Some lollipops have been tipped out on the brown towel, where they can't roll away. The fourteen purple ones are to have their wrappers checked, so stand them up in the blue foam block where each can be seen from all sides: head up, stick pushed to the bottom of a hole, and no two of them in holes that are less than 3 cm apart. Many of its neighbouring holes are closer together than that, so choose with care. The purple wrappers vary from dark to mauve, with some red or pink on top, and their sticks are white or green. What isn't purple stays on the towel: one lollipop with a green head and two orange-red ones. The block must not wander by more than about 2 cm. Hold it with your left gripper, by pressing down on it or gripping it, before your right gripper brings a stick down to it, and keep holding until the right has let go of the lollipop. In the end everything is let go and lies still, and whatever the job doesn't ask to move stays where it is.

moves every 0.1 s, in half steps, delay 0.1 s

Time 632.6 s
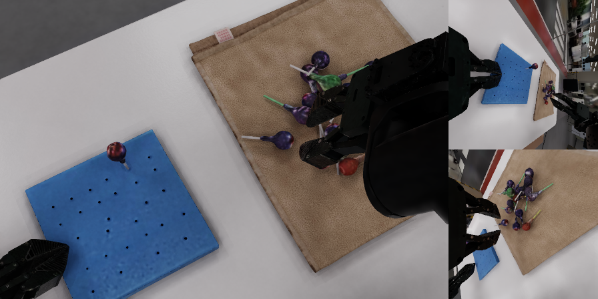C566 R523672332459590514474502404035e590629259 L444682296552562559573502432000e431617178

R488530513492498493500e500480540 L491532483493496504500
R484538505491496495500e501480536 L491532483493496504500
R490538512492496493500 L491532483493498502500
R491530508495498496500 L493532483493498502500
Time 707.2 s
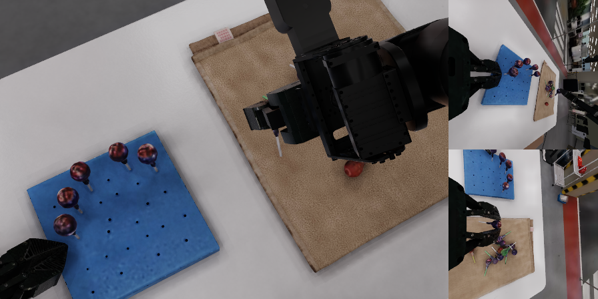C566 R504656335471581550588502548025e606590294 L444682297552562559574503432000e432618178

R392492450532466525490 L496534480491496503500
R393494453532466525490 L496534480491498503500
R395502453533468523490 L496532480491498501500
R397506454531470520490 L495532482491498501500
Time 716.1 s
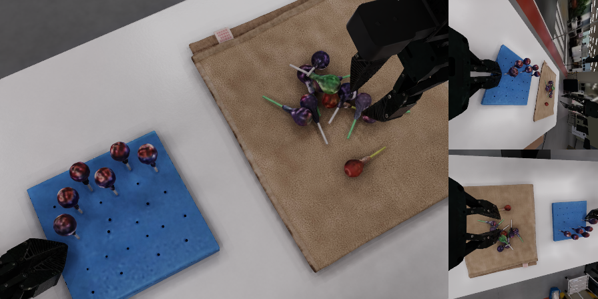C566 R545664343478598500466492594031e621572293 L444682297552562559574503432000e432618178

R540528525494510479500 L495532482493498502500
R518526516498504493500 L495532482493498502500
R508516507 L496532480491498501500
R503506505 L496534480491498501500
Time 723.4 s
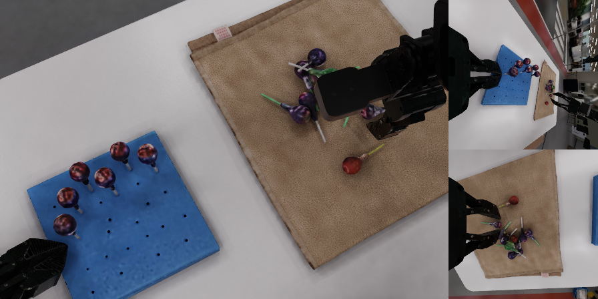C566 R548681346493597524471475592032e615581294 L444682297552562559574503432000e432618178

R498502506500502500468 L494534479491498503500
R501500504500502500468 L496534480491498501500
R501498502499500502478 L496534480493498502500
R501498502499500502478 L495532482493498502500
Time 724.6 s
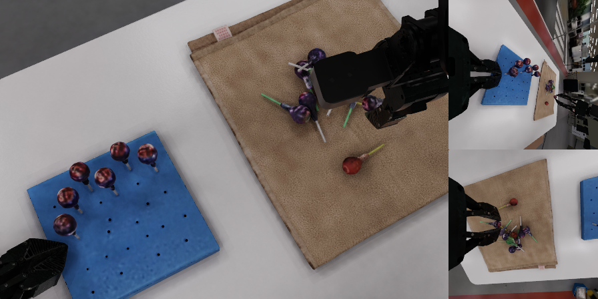C566 R545670344493597524471475593023e615577295 L444682297552562559574503433000e432618178

R494472500 L495532482491498501500
R500486500 L495532482491498501500
R499492502 L496532480491498501500
R501496502 L496534480491498503500
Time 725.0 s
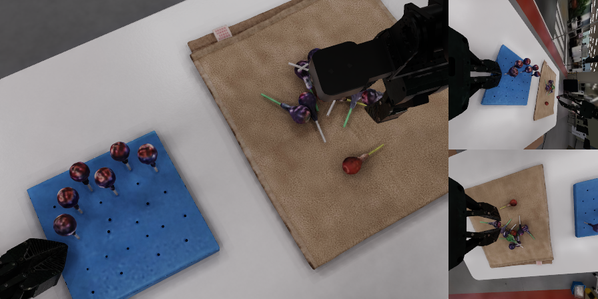C566 R544667344493597524471475592023e615575296 L444682297552562559574503433000e432618178

R501496502 L494534479491498503500
L496534480493498502500
L496534480493498502500
L496534480491498501500
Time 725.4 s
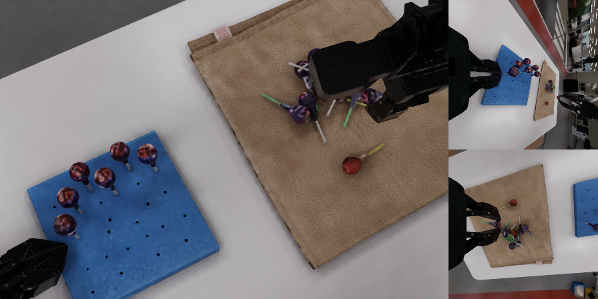C566 R545667344493597524471475593023e615575296 L444682297552562559574503433000e432618178

L496534480491498501500
L496534480491498501500
L496534480491498501500
L495534482491498501500
R474490488502494507490 L495532482491498501500
R449480476503490511490 L495532482491498501500
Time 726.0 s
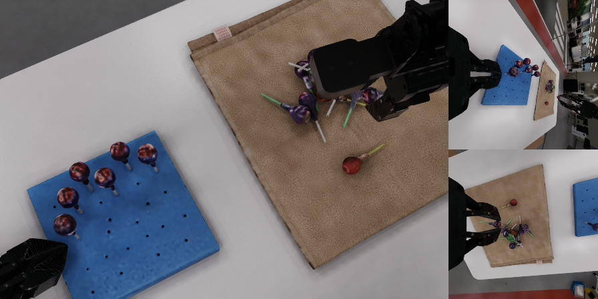C566 R543666344491597524471474592023e616576295 L444682297552562559574503432000e432618178

R410478458503482524490 L495532482491498503500
R385480446503478537490 L496532480491498503500
R381484438502482542490 L496532480493498502500
R382488441499488546490 L496532480493498502500
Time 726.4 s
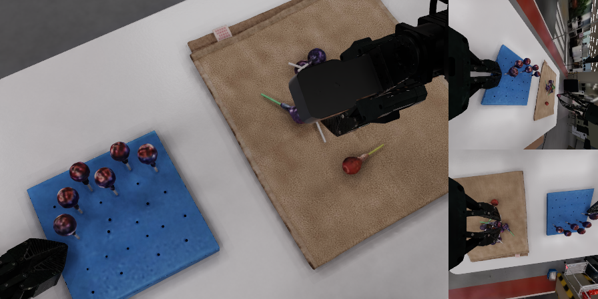C566 R521661334465590524467464587023e617579294 L444682297552562559574503433000e432618178

R381492438496494547490 L496534480491498501500
R383494439494500548490 L496534480491498501500
R380496436489506551490e487576473 L496534480491498501500
R384500441487514550490e478590468 L496534480491498501500
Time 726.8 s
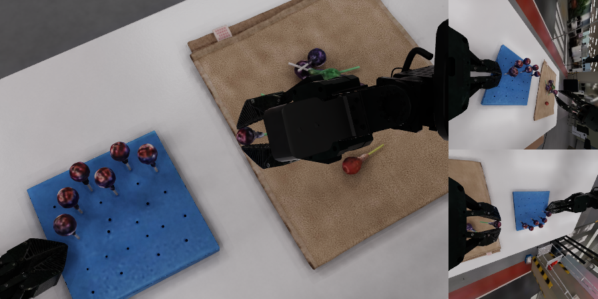C566 R495658323434572521481457588023e616590290 L444682297552562559574503432000e432618178

R384506441483524549490 L496534480491498501500
R384508441481528547490 L496534480491498501500
R382512441478536545490 L496534480491498501500
R384518441474544544490 L496534480491498501500
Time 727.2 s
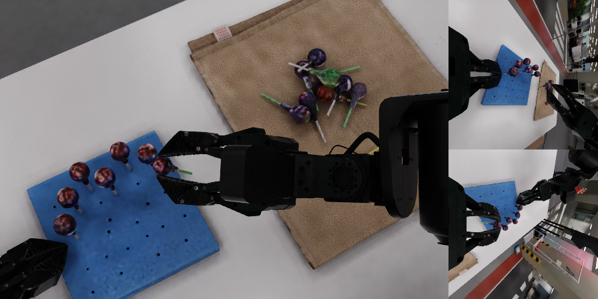C566 R470657313418547531516467593023e606609280 L444682297552562559574503432000e432618178

R403526447475542534490 L496534480491498501500
R422532459476540524490e414586405 L496534480491498501500
R452530479483528514490e439558427 L496534480491498501500
R475530486489516507490 L496534480491498501500
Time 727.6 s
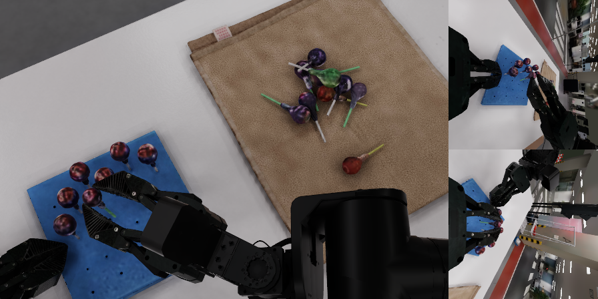C566 R453661304420537547545487588023e592625267 L444682297552562559574503432000e432618178

R493518502497508503490 L495534482491498501500
R497508497 L495532482491498501500
L495532482491498501500
L496532480491498501500
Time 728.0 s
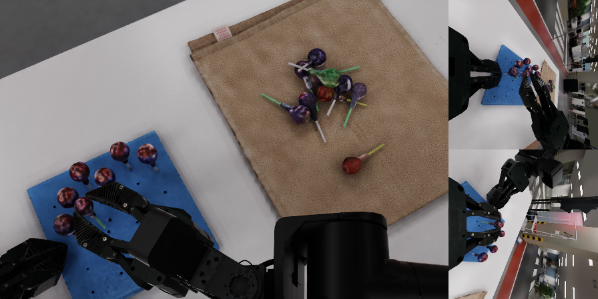C566 R452663305421537549548489587023e589628263 L444682297552562559574503432000e432618178

L496532480491498501500
L496534480491498501500
L496534480491498501500
L496534480491498501500
L496534480491498501500
R504504495 L496534480491498501500
R509508492 L494534479491498501500
R512512493 L496534480491498501500
R508508494 L496534480491498501500
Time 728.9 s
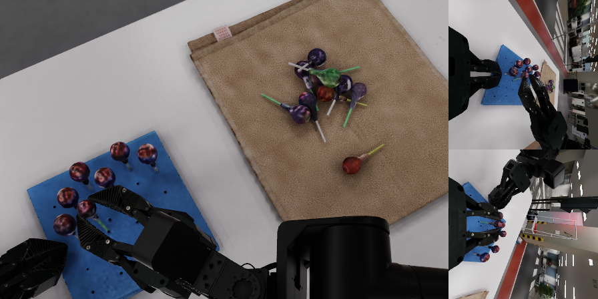C566 R454665304421537549549489587023e589628262 L444682297552562559574503432000e432618178

R503504497 L496534480491498501500
R501504498 L496534480491498501500
R501506498 L496534480491498501500
R501510498 L496534480491498501500
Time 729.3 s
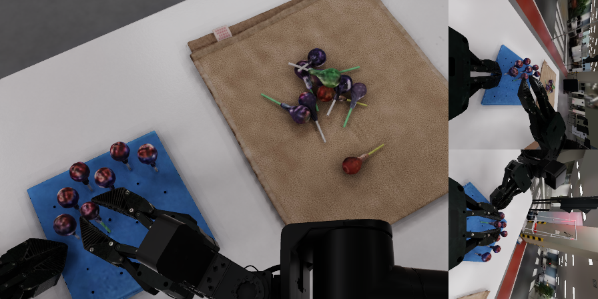C566 R454666304421536549549489587023e590628262 L444682297552562559574503432000e432618178

R499508498 L496534480491498501500
R499506498 L496534480491498501500
R498506499 L496534480491498501500
R498506499 L496534480491498501500
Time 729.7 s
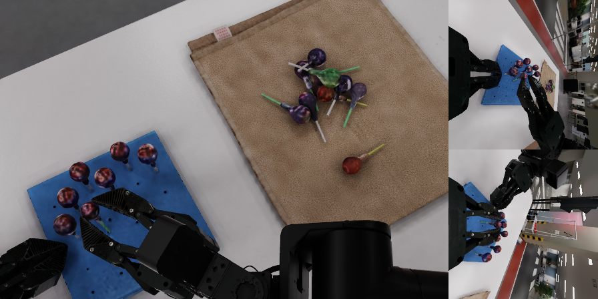C566 R454666304421536549549489587023e590628262 L444682297552562559574503432000e432618178

R498508499 L496534480491498501500
R496506501 L496534480491498501500
R498504501 L496534480491498501500
L496534480491498501500
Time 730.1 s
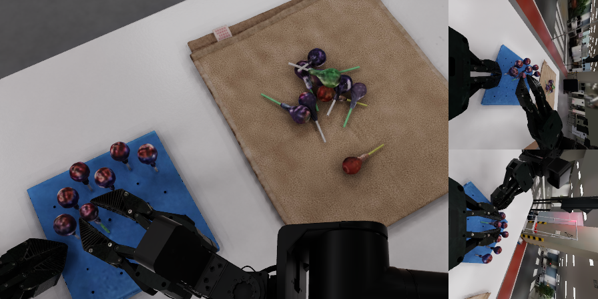C566 R453667304421537549549489587023e589628262 L444682297552562559574503432000e432618178

L496534480491498501500
L496534480491498501500
L495534482491498501500
L495532482491498501500
L496532480491498501500
L496532480491498501500
R502502499 L495532482491498501500
R505504497 L495532482491496501500
R510506495 L496534480491496501500
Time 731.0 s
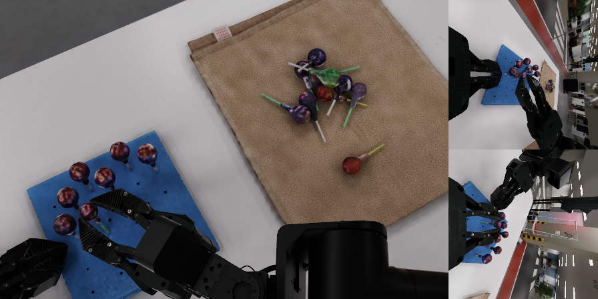C566 R453667304421536549548489587023e589628262 L444682297552562559574502432000e432618178

R513506491 L496532480493498504500
R516508490 L495532482493498504500
R516512490 L495532482491498501500
R514516490 L495532482491498501500
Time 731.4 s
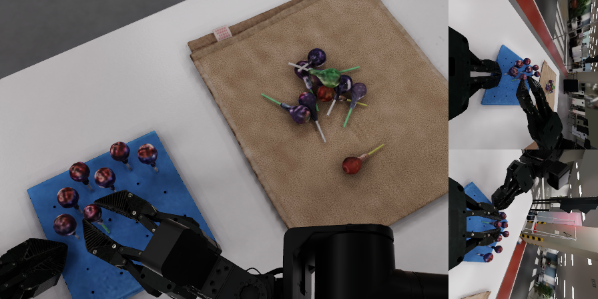C566 R455667304420535549549489587023e591628261 L444682297552562559574503433000e432618178

R511522491 L495532482491498501500
R509526490 L496532480493498502500
R509530492 L496534480493498502500
R508528494 L496534480491498501500
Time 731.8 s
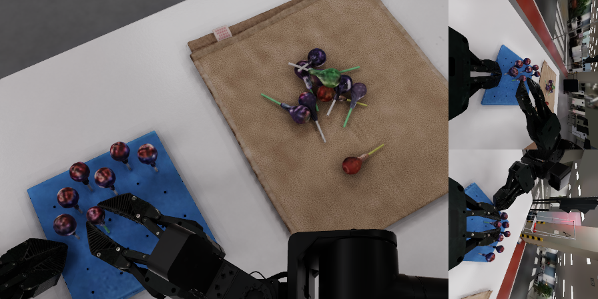C566 R455668303420534550549489587023e591628261 L444682297552562559574503433000e432618178

R504524495 L496534480491498501500
R501518496497500495490 L496534480491498501500
R499514498497500495490 L496534480491498501500
R498510499 L496534480491498501500
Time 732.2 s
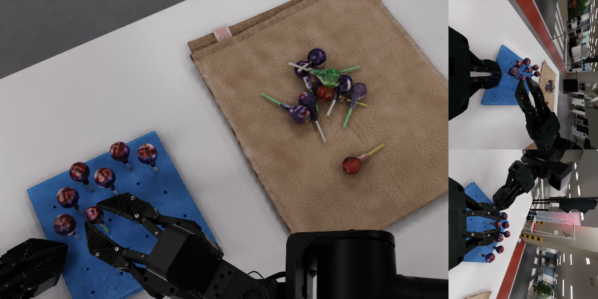C566 R455668303420535550549488587023e591628261 L444682297552562559574503433000e432618178

R501510498 L496534480491498501500
R502510499 L495534482491498501500
R503510497 L495532482491498501500
R503510497 L495532482491498501500
R503510497 L496532480491498501500
R503510497 L496534480491498501500
R503510497 L496534480491498501500
R503510497 L496534480491498501500
R507508496 L496534480491498501500
R511506493 L496534480491498501500
R512506489 L496534480491498501500
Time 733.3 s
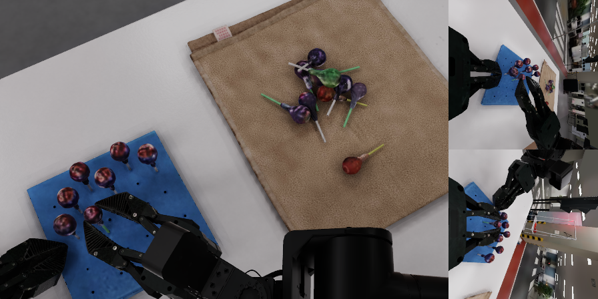C566 R455668303421536549549488587023e591628261 L444682297552562559574503432000e432618178

R510508488 L496534480491498501500
R509508490 L494534479491498501500
R511508493 L494534479491498501500
R509510497 L496534480491498501500
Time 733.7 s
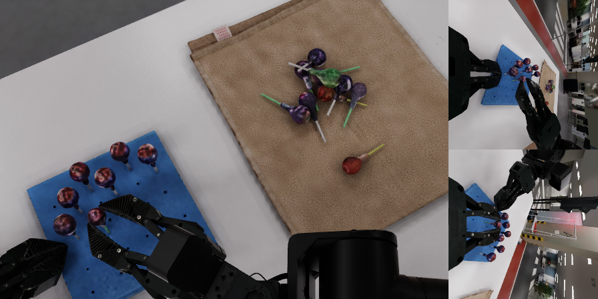C566 R456668303421536550549488587023e592628261 L444682297552562559574503432000e432618178

R506510502 L496534480491498501500
R500510500 L496534480491498501500
R498510499 L496534480491498501500
R501510498 L494534479491498501500
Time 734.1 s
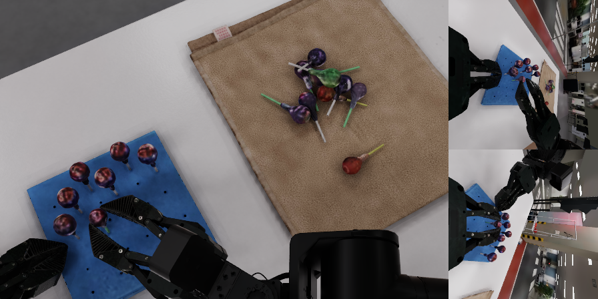C566 R456669303421536549549489587023e592628261 L444682297552562559574503432000e432618178

R503510497 L494534479491498501500
R506514495 L496534480491498501500
R506516495 L496534480491498503500
R506518495 L496534480491498503500
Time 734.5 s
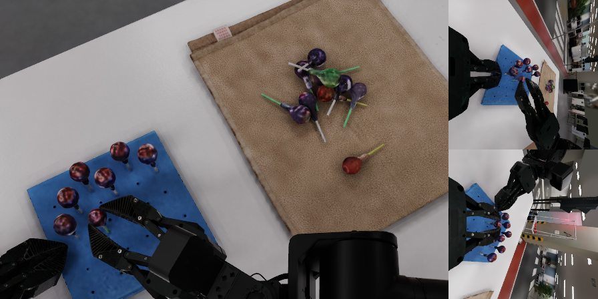C566 R456669303420535549549489587023e592629260 L444682297552562559574503432000e432618178

R506520495 L496534480491498501500
R503516497 L496534480491498501500
R498510499 L496534480491498501500
R496506501 L496534480491498501500
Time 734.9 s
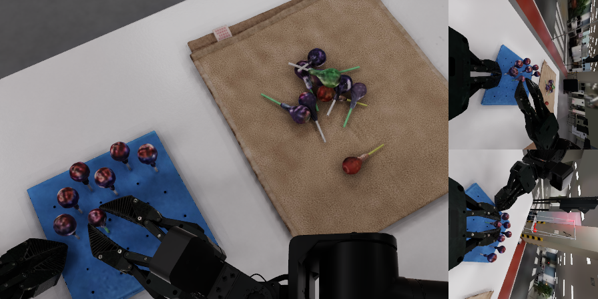C566 R456669303420535549549489587023e591629260 L444682297552562559574503432000e432618178

R495504503 L495532482491498501500
R498504501 L495532482491498501500
L496532480491498501500
L496534480491498501500
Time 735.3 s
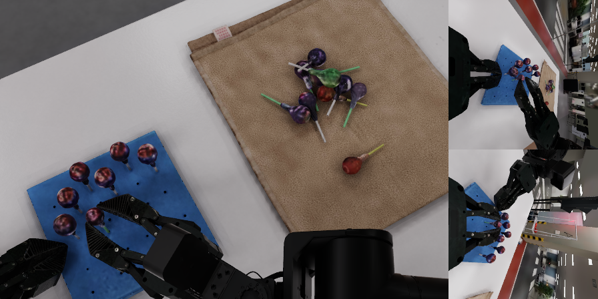C566 R455669303421536549549488587023e590628261 L444682297552562559574503432000e432618178

L496534480491498501500
L494534479491498501500
L494534479491498501500
L494534479491498501500
L496534480491496501500
R500504500499500498514 L496534480491496501500
R500504500499500498507 L496534480491498501500
R501502498500500500505 L496534480491498501500
R498496499 L496534480491498501500
L496532480491498503500
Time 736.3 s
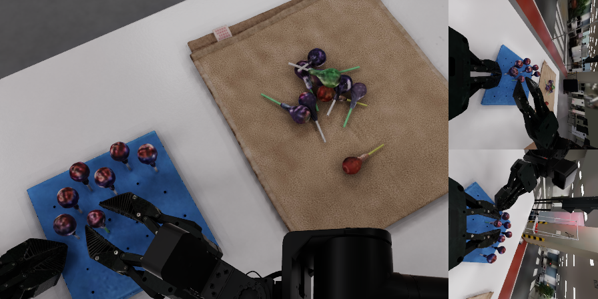C566 R455670303421537549549488587029e590628261 L444682297552562559574503433000e432618178

L495532482491498503500
R509488490 L495532482491498501500
R522478484 L495532482493498502500
R533464495508496507500 L496532480493498502500
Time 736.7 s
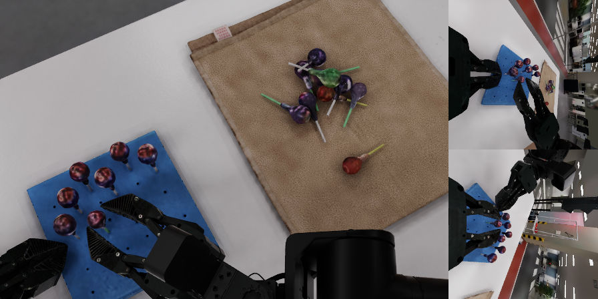C566 R457669302421537549548488587029e594628261 L444682297552562559574503433000e432618178

R538450507519492514500 L496534480491498501500
R536436517541476523500 L496534480491498501500
R530424520560462531500 L496534480491498501500
R537444524564458524500 L496534480491498501500
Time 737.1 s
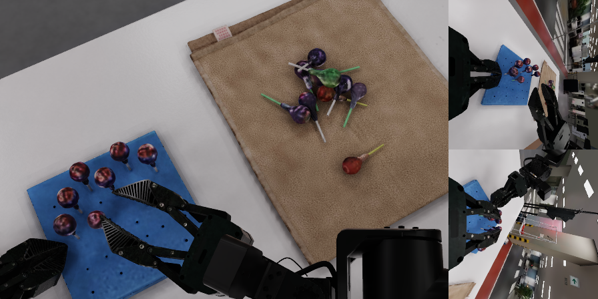C566 R463653304409508541537470588029e602624265 L444682297552562559574503433000e432618178

R536452517564454516500 L495532482491498501500
R538464514567452508500 L495532482491498501500
R537474509568454502500e467472553 L496532480491498501500
R539488510568454496500e460466557 L496534480491498501500
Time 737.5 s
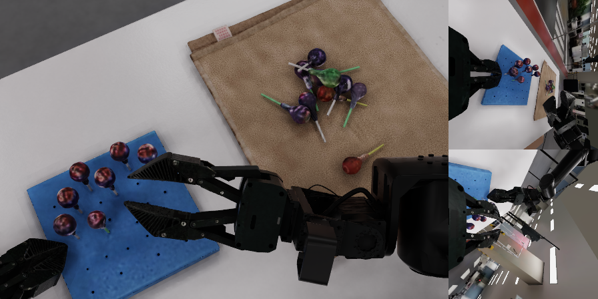C566 R471646303401489502509431572029e602616275 L444682297552562559574503432000e432618178

R539490510567454491500 L496534480491498501500
R542502519570458484500 L496534480491498501500
R542508519569458481500 L496534480491498501500
R547518525566460474500 L496534480491498501500
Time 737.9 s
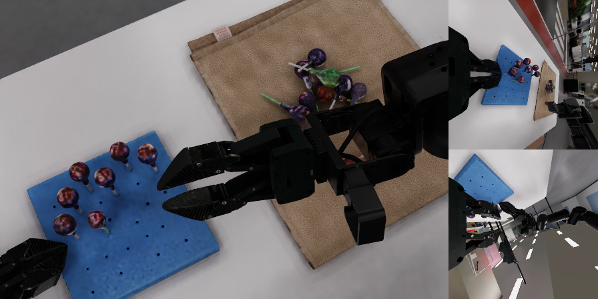C566 R481649302407509466481406527029e595606287 L444682297552562559574503432000e432618178

R548522529568464471500 L496534480491498501500
R552526535568466469500 L496534480491498501500
R556530536567466464500 L494534479491498501500
R559530545567468460500 L496534480491498501500
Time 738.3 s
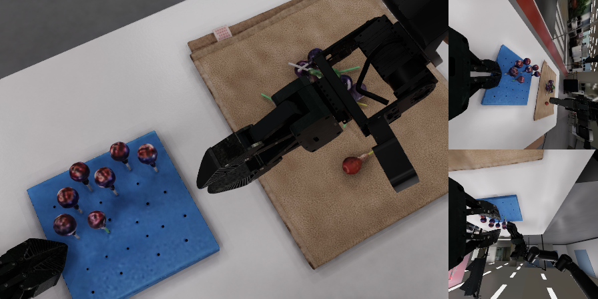C566 R493658310425552459456415472029e594594296 L444682297552562559574503432000e432618178

R561530552565470457500 L496534480491498501500
R565528562565474453500 L496534480491498501500
R567524567565478453500 L496534480491498501500
R571512574563480450500 L496534480491498501500
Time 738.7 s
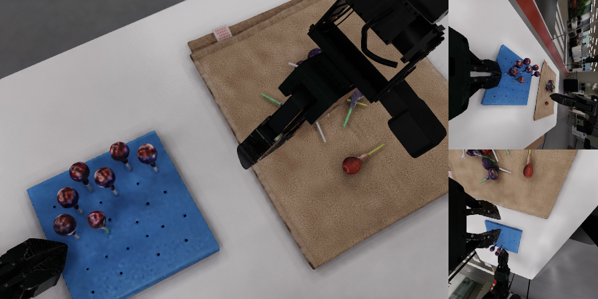C566 R508666324457589484441459431029e595585300 L444682297552562559574503432000e432618178

R573504577562482448500 L496534480491498501500
R555500565551486455500 L496534480491498501500
R542502548541490462500 L496534480491498501500
R528506532527492475500 L496534480491498501500
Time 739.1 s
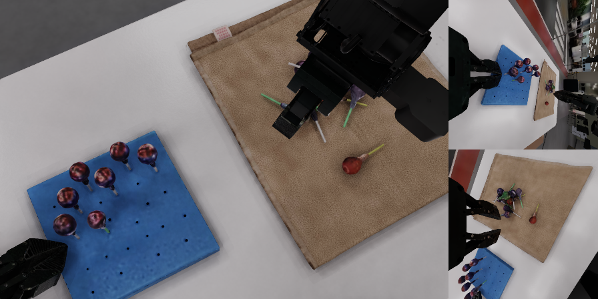C566 R522667340491598520442511419029e592580302 L444682297552562559574503432000e432618178

R514508515515494484500e488488505 L496534480491498501500
R508504509509498492500e494488505 L496534480491498501500
L496534480491498501500
L496534480491498501500
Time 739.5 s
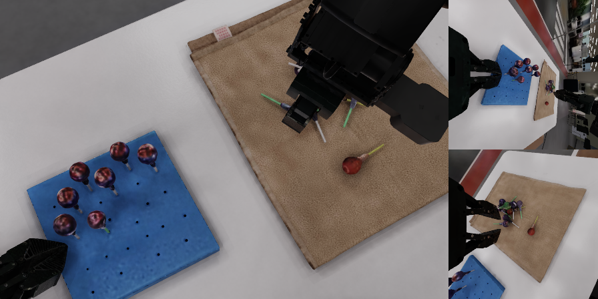C566 R524668342497596526445521419029e590579302 L444682297552562559574503432000e432618178

L496534480491498501500
L496534480491498501500
L496534480491498501500
L496534480491498501500
L496534480491498501500
R505510504493498504500 L496534480491498501500
R510522507485498508500 L496534480491498501500
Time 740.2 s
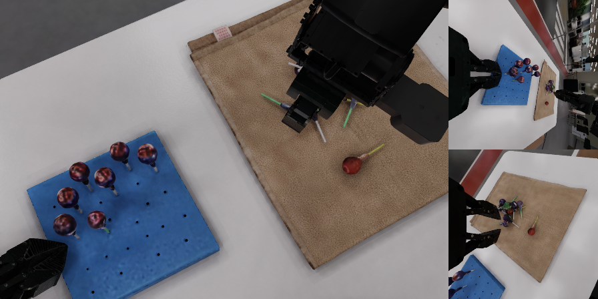C566 R524669341495597524446517418029e590579302 L444682297552562559574503432000e432618178

R512528514490500505500 L496534480491498501500
R505534512495500503500 L495532482491498501500
R503542505495500503500 L495532482491498501500
R505544506493500504500 L496534480491498501500
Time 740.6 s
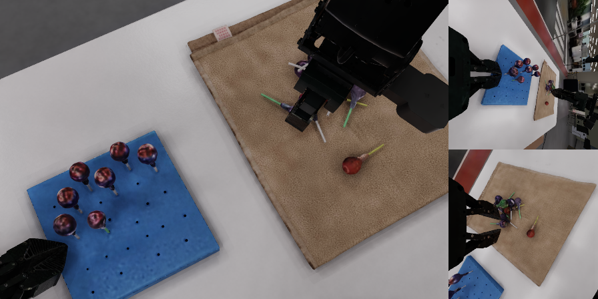C566 R525676344491598518446511417029e590580302 L444682297552562559574503432000e432618178

R505536506 L496534480491498501500
R501526504 L496534480491498501500
R500520500 L496534480491498501500
R506520495 L496534480491498501500
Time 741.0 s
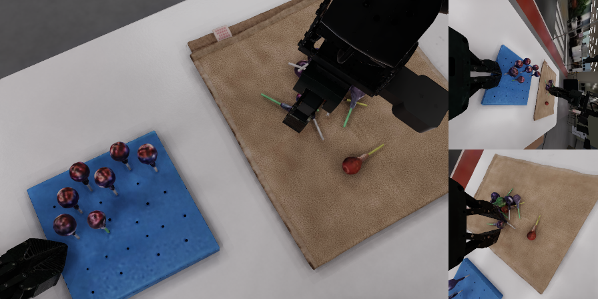C566 R524679346489598517446508416030e588581302 L444682297552562559574503432000e432618178

R509520492499500498470 L496534480491498501500
R509520490499500498470 L496534480491498501500
R512520487497500495479 L496534480491498501500
R512518487497500495483e498498501 L496534480491498501500
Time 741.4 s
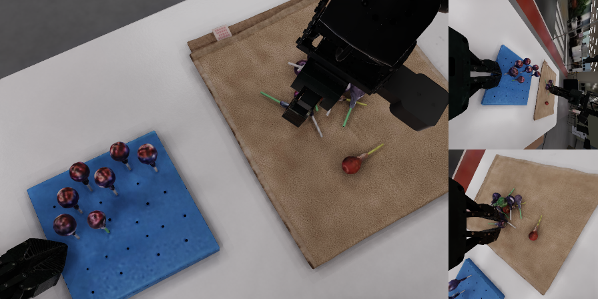C566 R524679347489598518445509417018e588581302 L444682297552562559574503432000e432618178

R512518487497500497483 L496534480491498501500
R514518488497498497483 L496534480491498501500
R515508484 L496534480491498501500
R518498482 L496534480491498501500
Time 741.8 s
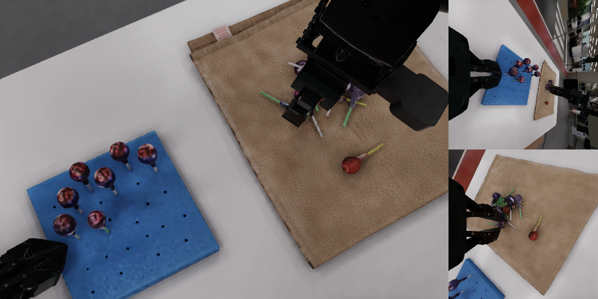C566 R524679346489598518446509417018e589579302 L444682297552562559574503432000e432618178

R520478481 L496534480491498501500
R519458485 L496534480491498501500
R513448491501500498491 L496534480491498501500
R508446494 L496534480491498501500
